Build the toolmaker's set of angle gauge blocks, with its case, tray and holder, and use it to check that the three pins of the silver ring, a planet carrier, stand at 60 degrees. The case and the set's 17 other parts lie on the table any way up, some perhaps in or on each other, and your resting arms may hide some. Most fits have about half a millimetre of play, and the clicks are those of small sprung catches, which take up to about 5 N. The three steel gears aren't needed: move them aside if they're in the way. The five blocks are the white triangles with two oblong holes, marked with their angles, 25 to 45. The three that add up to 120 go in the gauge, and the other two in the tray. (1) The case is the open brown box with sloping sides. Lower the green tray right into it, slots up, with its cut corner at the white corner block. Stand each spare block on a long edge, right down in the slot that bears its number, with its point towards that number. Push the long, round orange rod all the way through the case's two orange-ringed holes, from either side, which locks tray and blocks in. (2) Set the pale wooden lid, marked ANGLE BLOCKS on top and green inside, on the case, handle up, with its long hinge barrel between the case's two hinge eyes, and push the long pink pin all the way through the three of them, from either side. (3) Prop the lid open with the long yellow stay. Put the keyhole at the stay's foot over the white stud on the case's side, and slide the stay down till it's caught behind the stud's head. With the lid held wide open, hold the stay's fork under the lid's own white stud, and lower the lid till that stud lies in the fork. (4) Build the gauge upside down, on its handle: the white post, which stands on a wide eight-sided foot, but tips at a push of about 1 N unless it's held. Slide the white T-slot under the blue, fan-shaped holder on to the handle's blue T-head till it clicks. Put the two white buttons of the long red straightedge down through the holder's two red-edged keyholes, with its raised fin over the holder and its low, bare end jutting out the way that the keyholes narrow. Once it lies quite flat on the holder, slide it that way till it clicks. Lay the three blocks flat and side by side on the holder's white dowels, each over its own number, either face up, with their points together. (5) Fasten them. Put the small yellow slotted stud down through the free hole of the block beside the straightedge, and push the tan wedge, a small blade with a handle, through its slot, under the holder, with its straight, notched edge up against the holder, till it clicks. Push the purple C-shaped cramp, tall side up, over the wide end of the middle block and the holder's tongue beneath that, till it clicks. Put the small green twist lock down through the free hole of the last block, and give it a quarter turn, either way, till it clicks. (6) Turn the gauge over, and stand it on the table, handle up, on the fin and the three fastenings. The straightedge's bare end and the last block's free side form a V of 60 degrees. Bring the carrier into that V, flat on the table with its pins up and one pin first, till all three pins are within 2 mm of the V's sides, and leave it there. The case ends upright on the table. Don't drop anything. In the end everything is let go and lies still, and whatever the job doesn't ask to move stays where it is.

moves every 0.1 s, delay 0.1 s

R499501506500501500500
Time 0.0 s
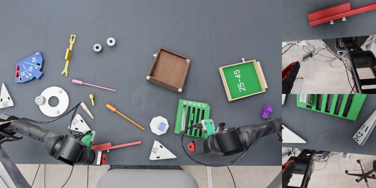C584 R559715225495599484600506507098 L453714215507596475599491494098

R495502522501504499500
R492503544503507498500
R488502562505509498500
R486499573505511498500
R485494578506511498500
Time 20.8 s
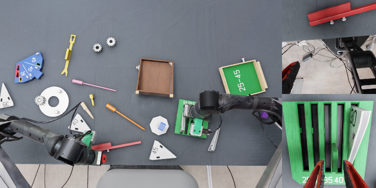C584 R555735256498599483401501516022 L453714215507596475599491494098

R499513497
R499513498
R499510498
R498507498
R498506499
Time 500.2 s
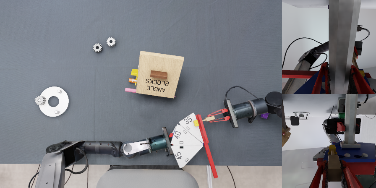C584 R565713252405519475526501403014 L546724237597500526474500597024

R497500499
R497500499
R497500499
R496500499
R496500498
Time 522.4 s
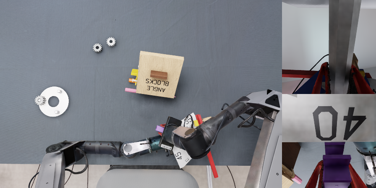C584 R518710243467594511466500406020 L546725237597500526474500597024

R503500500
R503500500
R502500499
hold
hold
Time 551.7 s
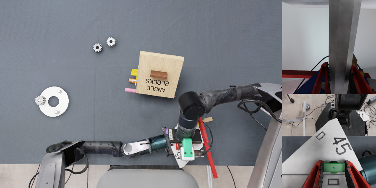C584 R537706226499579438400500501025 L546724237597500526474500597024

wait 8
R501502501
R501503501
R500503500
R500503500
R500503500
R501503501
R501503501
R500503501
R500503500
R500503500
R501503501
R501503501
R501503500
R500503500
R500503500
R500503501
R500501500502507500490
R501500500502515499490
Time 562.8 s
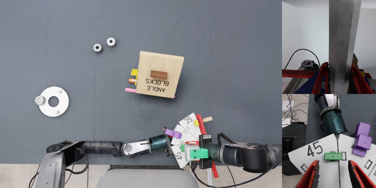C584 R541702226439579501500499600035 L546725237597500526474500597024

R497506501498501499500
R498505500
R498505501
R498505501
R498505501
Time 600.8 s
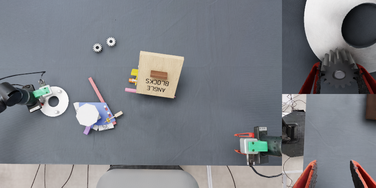C584 R580686233444583501502500600039 L385746274500600500543500410042

L500501500500500500460
L501498500
L501495500
L500492500
L500491499
L500493499
L500494500
L500495501
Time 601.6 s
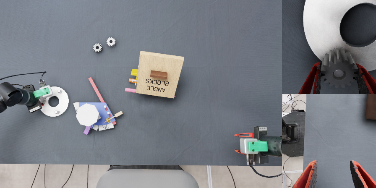C584 R580686233444583501502500600039 L385745274499600499542500409042

L500496501
L500496500
L500496500
L500496500
L500498500
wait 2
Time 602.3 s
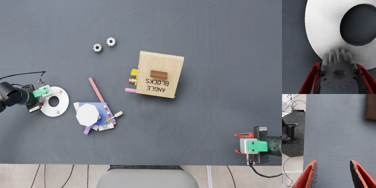C584 R580686233444583501502500600039 L385744274500600500542500409042

hold
L499495500
L499491500
L499488501
L499488501
L499489500
L499489500
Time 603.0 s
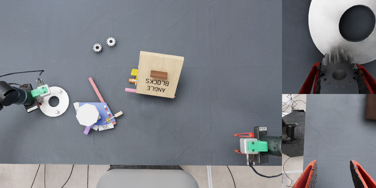C584 R580686233444583501502500600039 L385740274500600499542500409042

L493493499
L486496498
L482498497
L481498497
L481498498
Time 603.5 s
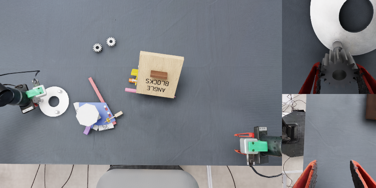C584 R580686233444583501502500600039 L381737272500600499542499409042

L484499498
L484502498
L484505497
L484507496
L484508494
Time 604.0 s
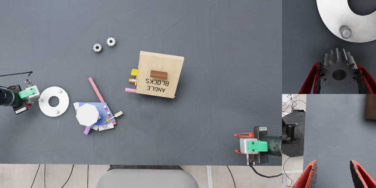C584 R580686233444583501502500600039 L374737272500600500542500409042

L486508495
L487507495
L491505496
L493507497
L494509498
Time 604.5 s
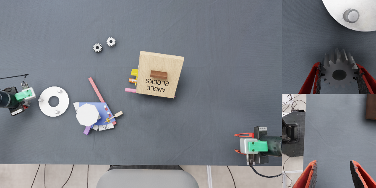C584 R580686233444583501502500600039 L370740271500600500542500409042

L494510498
L496510499
L497509499
L498508499
L498508500
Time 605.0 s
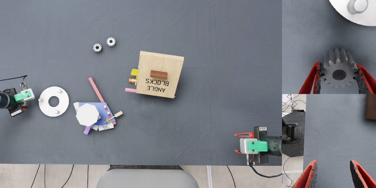C584 R580686233444583501502500600039 L368743270500600499543500410042

L497507500
L498507500
L498507500
L499506500
L499505499
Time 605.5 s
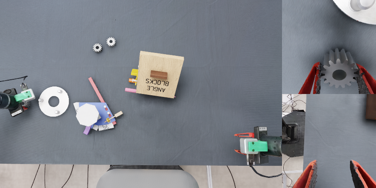C584 R580686233444583501502500600039 L367745270500600499543499410042

L499505500
L499505500
L499505500
L500505500
L500505500
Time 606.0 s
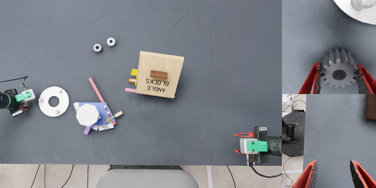C584 R580686233444583501502500600039 L367746270500600499543499410042

L500505500
L499505500
L499505500
L499505501
L499504501
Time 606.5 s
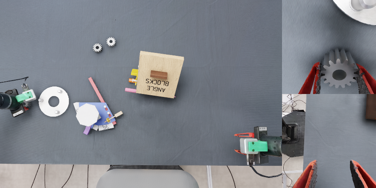C584 R580686233444583501502500600040 L367747269500600499543499410042

L499504500
L499505500
L499505500
L499504500
L499504500
L499504500
L499502501
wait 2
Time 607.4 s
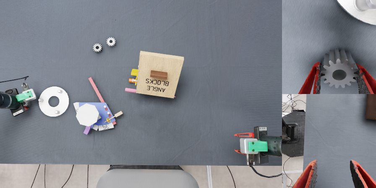C584 R580686233444583501502500600040 L367748270500600500543500410042

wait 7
L501502500500500500520
L501502500500500500520
L501501500500500500517
L500498499
L499498499
L499498499
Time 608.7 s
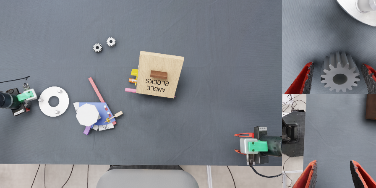C584 R580686233444583501502500600040 L367749271500600500542500409061

hold
L500494500
L500490499
L500488499
L499487500
L499486500
L499484500
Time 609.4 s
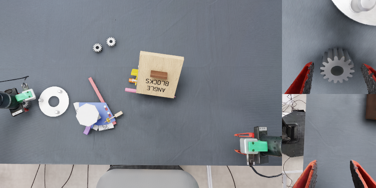C584 R580686233444583501502500600040 L367744270499600500541500409061

L499484500
L499483500
L499483500
L499484500
L498490500
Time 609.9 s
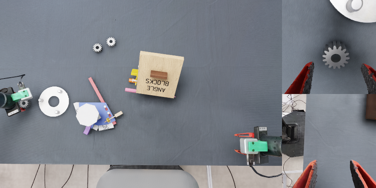C584 R580686233444583501502500600040 L367737270499600500541500409061

L499495500
hold
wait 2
L517500509
L554500530499500499500
L587499547500503499500
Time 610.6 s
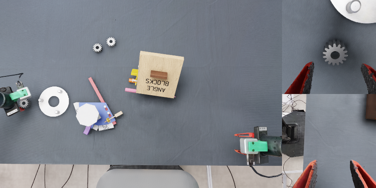C584 R580686233444583501502500600040 L372736272498600497547498412061

L588498546502507498500
L552498525502507499500
L515499508
hold
hold
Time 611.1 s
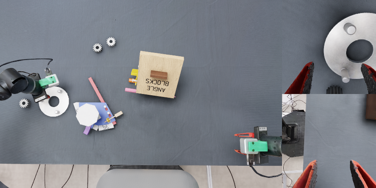C584 R580686233444583501502500600040 L395735284501600500541499409061

hold
L498504500
L497508500
L498511500
L499511499
L499511499
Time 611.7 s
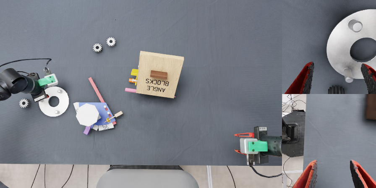C584 R580686233444583501502500600040 L393737284499600500542501409061

L500510499499500500500
L501509500
L502508500
L502507500
L502507500
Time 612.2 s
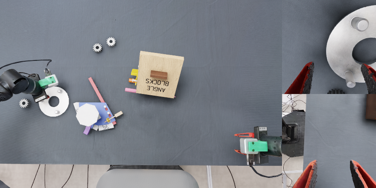C584 R580686233444583501502500600040 L392740284499600500543500410061

L501507500
L502505500
L502505500
L502505501
L502505500
